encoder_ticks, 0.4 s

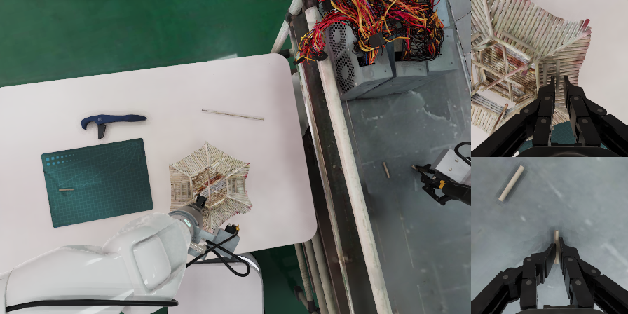R joints 107 -37 -103 29 -63 -66 4, 465 -504 202, 25 9 -96, 81 -56 17, 4. L joints -101 81 97 -76 99 74 -41, 360 50 132, -1 -7 -100, -89 46 -2, 10. Camera 452 1 865, 7 -7 -100, -1 -100 7
3268,1629,877,2376,1328,1295,2092,4,900,2967,3156,1187,3177,2891,1577,10

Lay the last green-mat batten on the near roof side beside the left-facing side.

3267,1620,877,2355,1330,1285,2083,0,900,2965,3155,1186,3177,2891,1577,9
